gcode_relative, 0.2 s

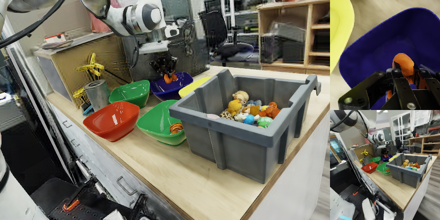R 731 65 114, 0 0 -100, -9 100 0, 20. Camera -25 -411 434, 72 51 -47, 46 -86 -23

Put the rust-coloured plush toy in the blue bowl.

G91 G1 X0.6 Y1.0 Z-22.4 A0.0 B-0.2 C0.1 S0.0
